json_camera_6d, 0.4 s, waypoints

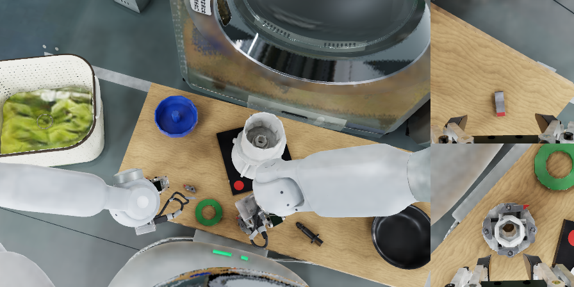R 119 174 1076, 0 32 95, -48 -83 28, 37. L -180 107 1116, -9 -1 100, -97 24 -8, 80. Camera 1264, 0 -32 -95
{"right": {"position": [0.119, 0.174, 1.076], "rotation": [-0.878, 0.454, -0.154, -0.479, -0.830, 0.285], "gripper": 0.037}, "left": {"position": [-0.180, 0.107, 1.116], "rotation": [0.234, 0.972, 0.030, -0.969, 0.235, -0.081], "gripper": 0.080}}

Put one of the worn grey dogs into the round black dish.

{"right": {"position": [0.117, 0.181, 1.099], "rotation": [-0.876, 0.456, -0.156, -0.482, -0.829, 0.282], "gripper": 0.036}, "left": {"position": [-0.180, 0.107, 1.116], "rotation": [0.234, 0.972, 0.031, -0.969, 0.236, -0.079], "gripper": 0.081}}
